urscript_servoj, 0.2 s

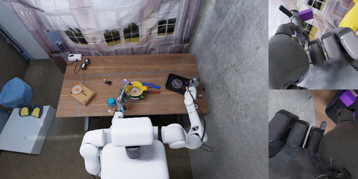R joints -67 -47 2 -96 -67 -24 23, 539 -592 100, 12 -44 -89, -78 51 -36, 37, tips -53 -144 231, -50 -191 233, -17 -148 130, 6 -146 128, 25 -145 122. L joints 90 7 23 -123 -41 -8 16, 444 54 260, 55 -65 52, 67 -3 -74, 17, tips -75 152 217, -76 177 217, -37 148 124, -17 150 123, 3 155 118. Camera -130 -5 1335, 46 -2 -89, -5 -100 -1
servoj([-1.1651, -0.8259, 0.0426, -1.6692, -1.1652, -0.4222, 0.4077]) # right
rq_move(155) # right
set_thumb([-0.053, -0.144, 0.231]) # right
set_index([-0.050, -0.191, 0.233]) # right
set_middle([-0.017, -0.148, 0.130]) # right
set_ring([0.006, -0.146, 0.128]) # right
set_little([0.025, -0.145, 0.122]) # right
servoj([1.5714, 0.1217, 0.3955, -2.1451, -0.7218, -0.1393, 0.2824]) # left
rq_move(209) # left
set_thumb([-0.075, 0.152, 0.217]) # left
set_index([-0.076, 0.177, 0.217]) # left
set_middle([-0.037, 0.148, 0.124]) # left
set_ring([-0.017, 0.150, 0.123]) # left
set_little([0.003, 0.155, 0.118]) # left

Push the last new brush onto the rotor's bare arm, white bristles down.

servoj([-1.2829, -0.9456, 0.1263, -1.6811, -1.1141, -0.2789, 0.4044]) # right
rq_move(148) # right
rq_move(255) # left
